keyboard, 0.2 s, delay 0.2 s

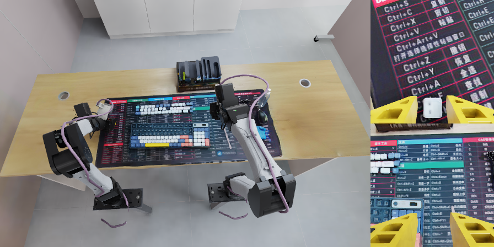R 135 732 441, -2 81 59, 100 -1 5, 30. L -400 910 477, 16 81 56, 96 1 -29, 25. Camera 936, -1 89 45, 100 1 0

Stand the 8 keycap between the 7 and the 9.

L> r1
